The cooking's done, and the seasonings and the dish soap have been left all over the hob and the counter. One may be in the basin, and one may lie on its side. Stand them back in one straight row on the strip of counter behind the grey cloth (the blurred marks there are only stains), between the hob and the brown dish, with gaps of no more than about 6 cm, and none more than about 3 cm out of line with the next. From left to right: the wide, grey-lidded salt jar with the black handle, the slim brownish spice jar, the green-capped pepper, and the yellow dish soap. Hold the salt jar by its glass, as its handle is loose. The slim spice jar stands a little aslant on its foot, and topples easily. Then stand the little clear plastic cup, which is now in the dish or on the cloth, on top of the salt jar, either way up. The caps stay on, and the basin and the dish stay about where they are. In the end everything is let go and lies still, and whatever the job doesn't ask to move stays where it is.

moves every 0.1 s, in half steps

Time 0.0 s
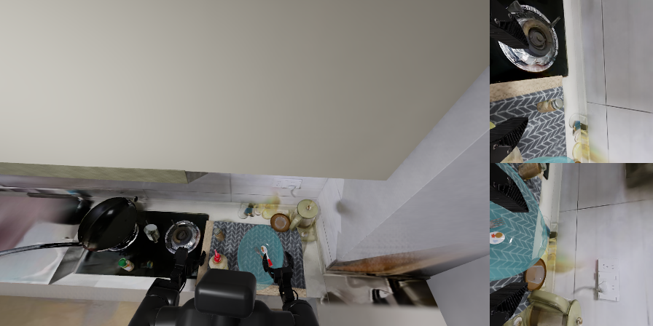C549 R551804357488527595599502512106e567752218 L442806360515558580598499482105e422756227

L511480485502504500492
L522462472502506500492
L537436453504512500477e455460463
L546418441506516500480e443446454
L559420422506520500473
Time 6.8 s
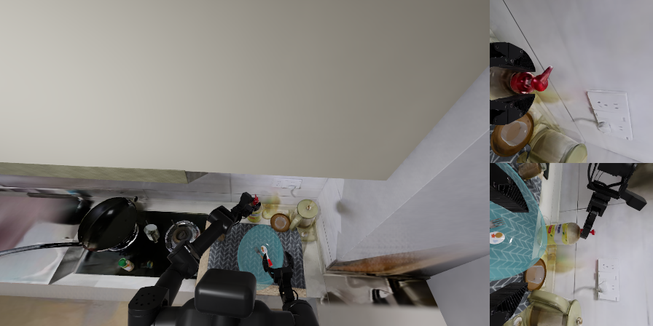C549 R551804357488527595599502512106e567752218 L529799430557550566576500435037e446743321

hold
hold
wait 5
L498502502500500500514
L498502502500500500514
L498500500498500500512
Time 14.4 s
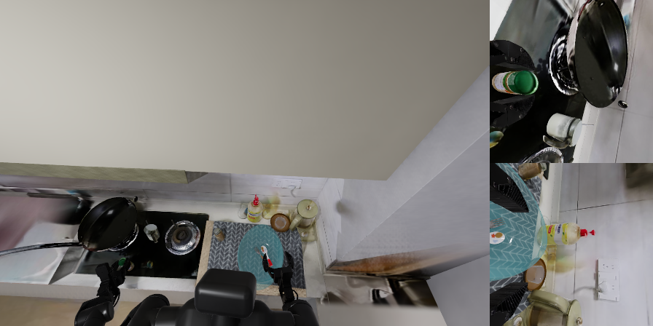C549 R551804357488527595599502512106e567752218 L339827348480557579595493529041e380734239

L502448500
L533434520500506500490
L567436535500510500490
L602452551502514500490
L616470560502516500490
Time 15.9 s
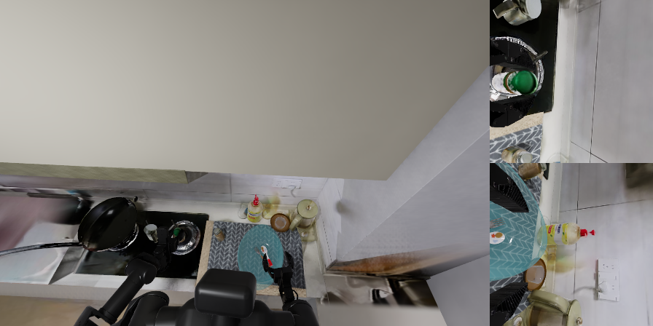C549 R551804357488527595599502512106e567752218 L416806386507558581600494496041e380742260

L627472567504516498490e549554571
L625474567502516500490
L625472567502516500490
L625470569502516498490
L625474567502516498490
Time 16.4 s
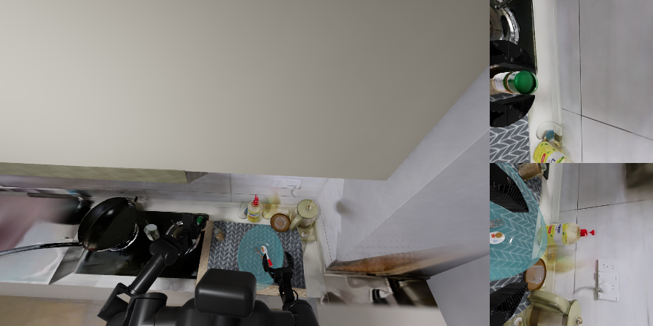C549 R551804357488527595599502512106e567752218 L448801402519558579598493482041e394753280

L623474566502516500490
L623474566502516500490
L623474566502516500490e584508582
L623476564502516500490e588500582
L625476563500516498490
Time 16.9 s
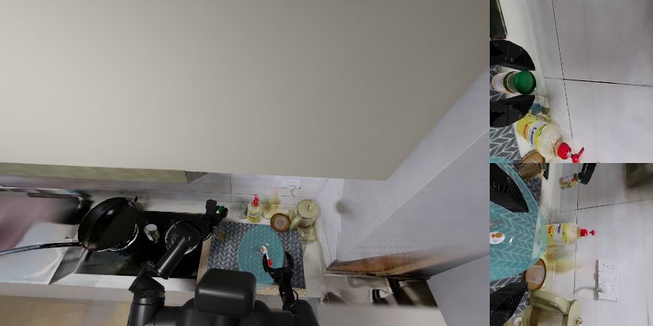C549 R551804357488527595599502512106e567752218 L479796418530558576594493468041e414755300

L621490564500514500490
L619502564502514500490
L587558542500510500490
L550604527500506502490
L516634505
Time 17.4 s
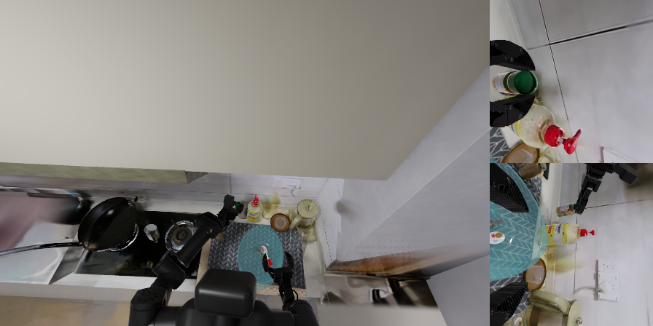C549 R551804357488527595599502512106e567752218 L500805429537556574591493460041e432751313

L504626500
L496600498
L498578498
L498546500
L498528500e521482517
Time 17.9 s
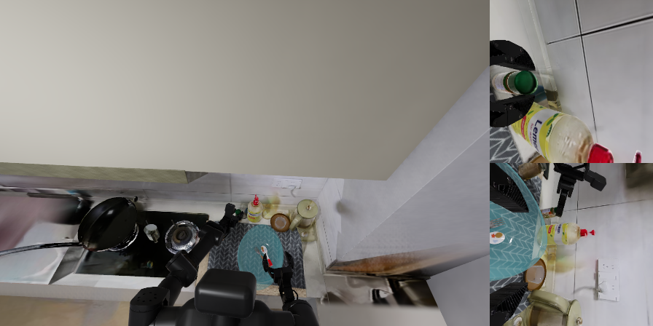C549 R551804357488527595599502512106e567752218 L501829429537557573591493460041e445749315

L500508502e507486514
L500502500
hold
L496502500
L496502500
L496502500
L496502500
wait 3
L498502500498500500514
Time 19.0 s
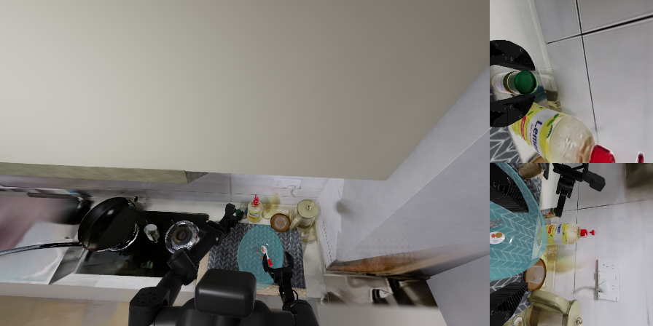C549 R551804357488527595599502512106e567752218 L501829429537557573591493459042e445747317

L500502500500500500513
L500502500500500500511
L504498500500500500505
L506498500
L506496500
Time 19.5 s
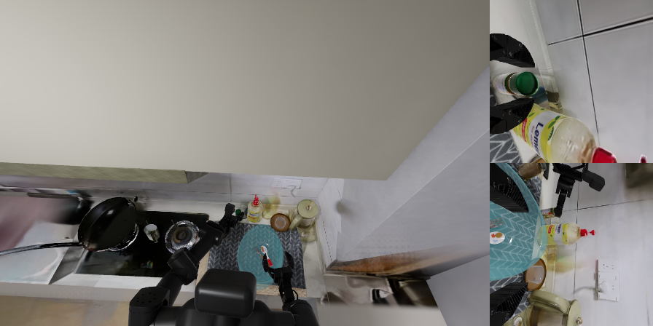C549 R551804357488527595599502512106e567752218 L501830429537558573591493460053e445748317

L504498500
hold
L493488486
L486476473
L475456452
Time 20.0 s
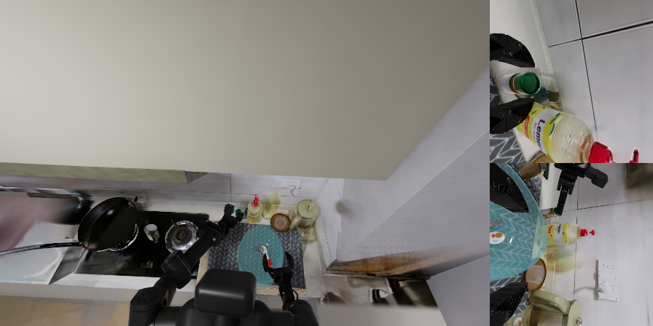C549 R551804357488527595599502512106e567752218 L499827427536558573591494460053e439751314

L471440436
L456436419502502496500
L443440406499502492500
L421476401497500488505
L409502404499500484505
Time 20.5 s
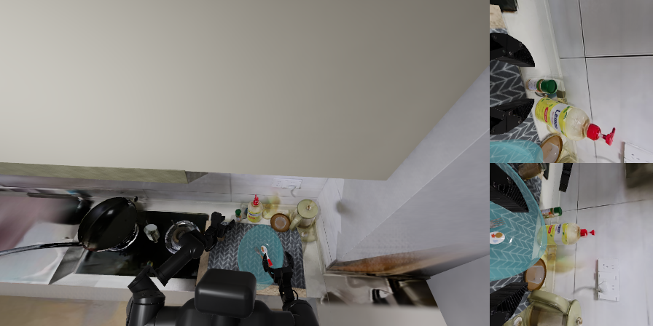C549 R551804357488527595599502512106e567752218 L486814407539556573591489460054e409756297

L401522403497500482507
L399522403497498482505
L408518412497498486506
L416520420495500488500
L438514442497500490500
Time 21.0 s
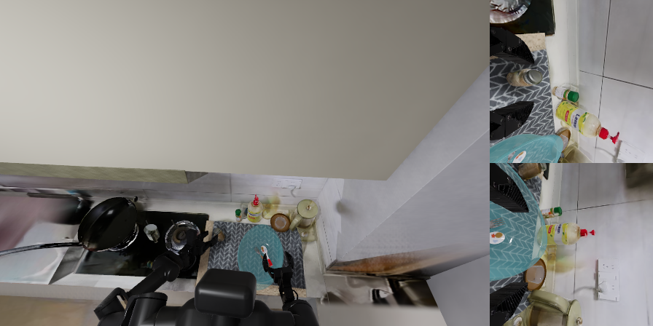C549 R551804357488527595599502512106e567752218 L461819383548550572588474460063e388750274

L453512457498498494500
L480504477
L493502492
L500496500
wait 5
L509506513496500500500
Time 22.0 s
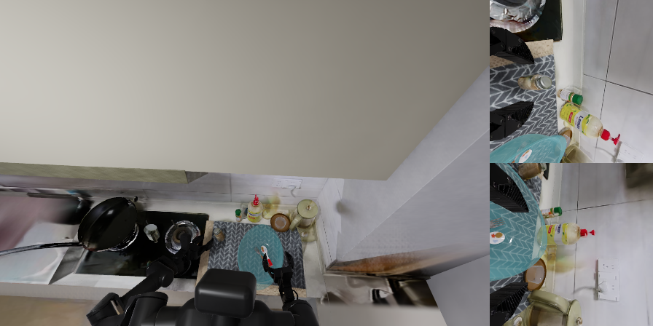C549 R551804357488527595599502512106e567752218 L457820380548551572588471461064e385748271

L520514527492500503500
L531522542490498505500
L536528550488498505500
L536528550494498502500
L529528548
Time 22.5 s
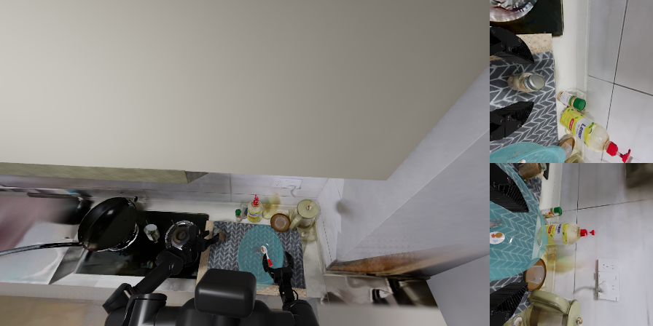C549 R551804357488527595599502512106e567752218 L464826390545557568589471465064e394753281

L527530536
L522526533
L516518525
L513514517
L507506508500502500460
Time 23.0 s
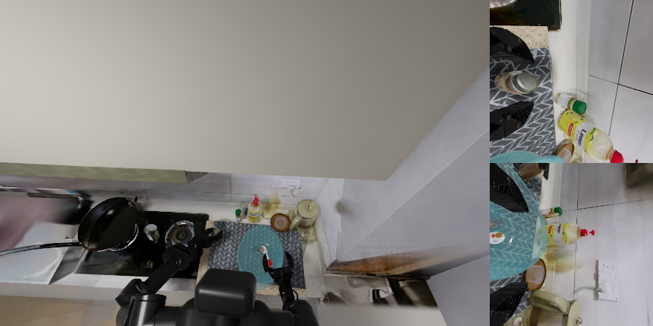C549 R551804357488527595599502512106e567752218 L468831396545557568589471465060e401756286

L504502502498502500460
L500502502500500500460
L500502502500500500464
L502502500500500500466
L502502498500500500466
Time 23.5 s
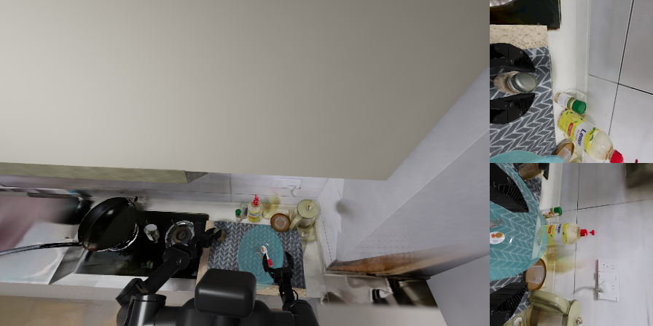C549 R551804357488527595599502512106e567752218 L468831396546557568589471465036e401756287

L502502500500500500466
L502500500
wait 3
L500480498
L500458498
L506440528
L514434555502496500490
L529452592504494500490
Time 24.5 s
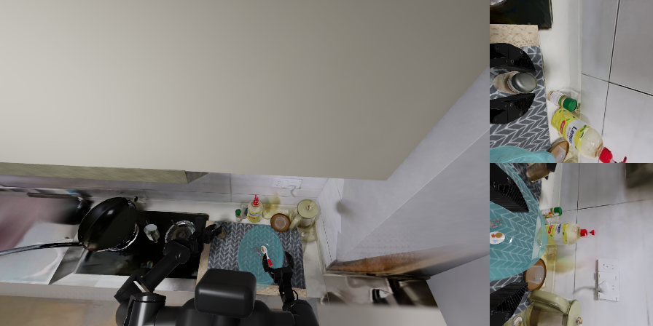C549 R551804357488527595599502512106e567752218 L471823402544559568590472466036e402754291

L540472613504494498490
L538490620502492498490
L537492622502490500490
L529512598502492500490
L521532573
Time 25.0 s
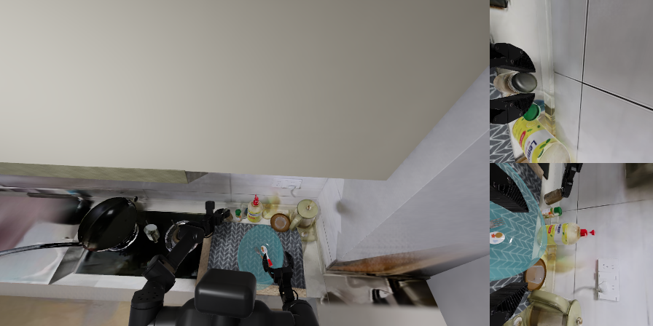C549 R551804357488527595599502512106e567752218 L480824428541557571591471471036e423752310

L505546536
L497542514
L494530504
L496518502
L498504504
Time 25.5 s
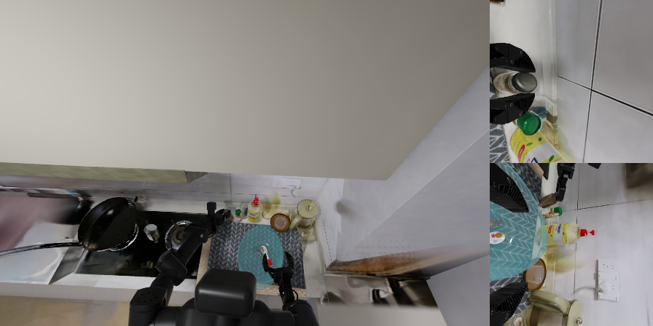C549 R551804357488527595599502512106e567752218 L481832431540557571591471471036e434749316

L498504502
L498504500
L496504498
L496504498
L496502498
L496502498
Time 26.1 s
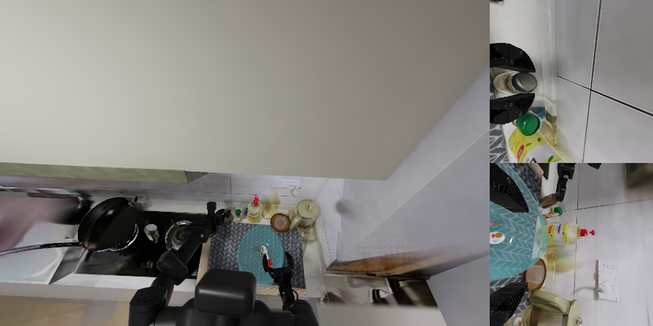C549 R551804357488527595599502512106e567752218 L481832431540557572591471471036e435748317

L496504498
hold
hold
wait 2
L498502498500498500514
L500502498500498500515
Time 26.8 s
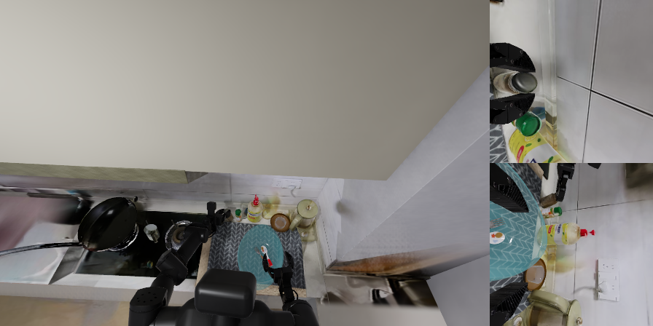C549 R551804357488527595599502512106e567752218 L481832430540557572592471472040e434749316

L500502498498500500512
L500492506500500500506
L501490508
L502494504
L502496502
